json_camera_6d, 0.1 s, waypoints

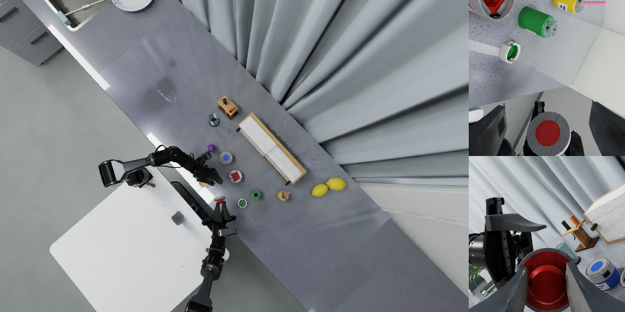R -59 213 1111, 7 -99 -7, 79 1 61, 27. L -82 115 1122, 73 56 39, 56 -17 -81, 67. Camera 1299, 0 -10 -100
{"right": {"position": [-0.059, 0.213, 1.111], "rotation": [0.606, 0.101, -0.789, 0.792, 0.013, 0.611], "gripper": 0.027}, "left": {"position": [-0.082, 0.115, 1.122], "rotation": [0.390, -0.811, 0.436, 0.558, -0.168, -0.813], "gripper": 0.067}}

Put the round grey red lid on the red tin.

{"right": {"position": [-0.056, 0.207, 1.110], "rotation": [0.608, 0.109, -0.786, 0.790, 0.015, 0.613], "gripper": 0.000}, "left": {"position": [-0.090, 0.139, 1.112], "rotation": [0.418, -0.701, 0.578, 0.576, -0.288, -0.765], "gripper": 0.068}}
